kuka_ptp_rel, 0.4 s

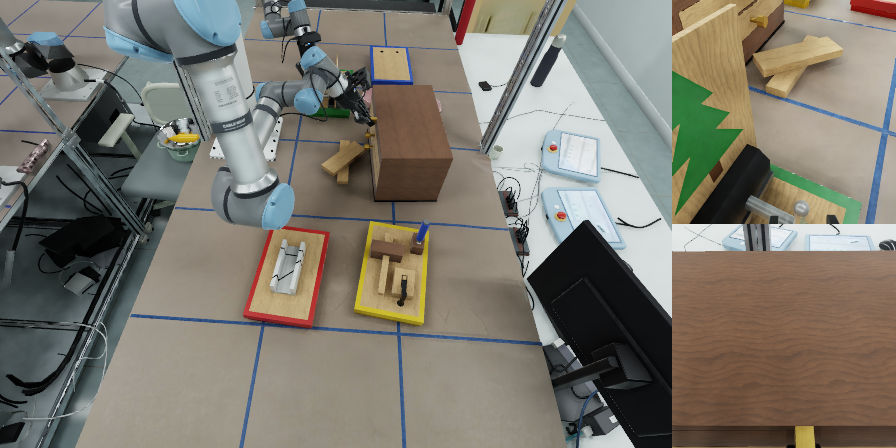R joints 24 -60 113 -86 69 68, 495 -121 206, 64 5 -76, 7 -100 0, 13. L joints -11 -81 -113 -164 -84 -17, 265 232 125, 29 -65 -71, -91 -41 0, 36. Camera 415 -1131 1006, -2 57 -82, 100 5 1

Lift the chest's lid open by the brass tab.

R: PTP_REL {A1 0.63, A2 0.61, A3 1.75, A4 -2.18, A5 0.55, A6 -0.35}
R: GRIP(0.0)
L: GRIP(36.3)
